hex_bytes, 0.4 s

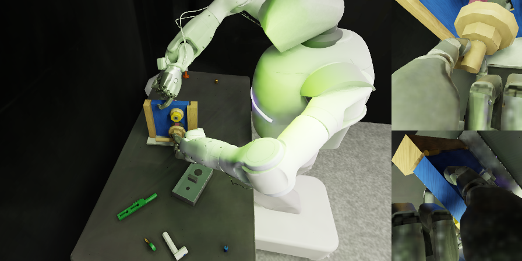R -157 615 769, -65 76 -2, 7 9 99, 26, tips -50 -73 198, -48 -108 198, -29 -73 101, -9 -76 96, 11 -84 87. L -91 744 679, -32 11 94, 15 99 -7, 17, tips -42 84 193, -44 112 194, -23 80 98, -2 81 92, 15 86 84. Camera 826, 0 72 70, 100 0 0

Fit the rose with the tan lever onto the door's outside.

800800800800800800FFF80080080080080080080080080080080080080080080081A7FE83A800800800FFF800800800800800800800800800800800800800800800
